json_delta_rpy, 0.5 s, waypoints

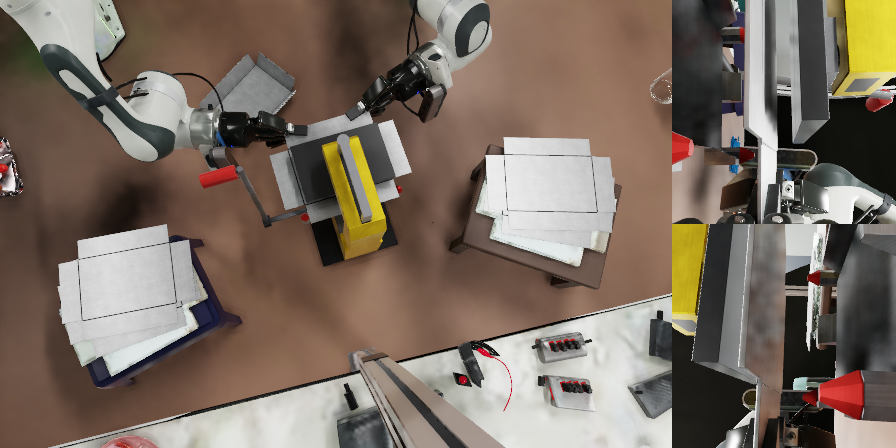R 480 -27 209, 27 96 4, 5 3 -100, 3. L 469 87 209, 37 -93 2, -3 1 100, 3. Camera 872 -43 1078, -20 5 -98, 23 97 0

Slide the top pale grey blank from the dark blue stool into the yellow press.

{"right": {"position": {"x": 7.6, "y": 2.1, "z": -12.5}, "rotation": {"roll": -0.7, "pitch": 1.1, "yaw": 0.0}, "grip": 0.00}, "left": {"position": {"x": 7.3, "y": 1.1, "z": -14.0}, "rotation": {"roll": 0.8, "pitch": 0.8, "yaw": -0.5}, "grip": 0.00}}
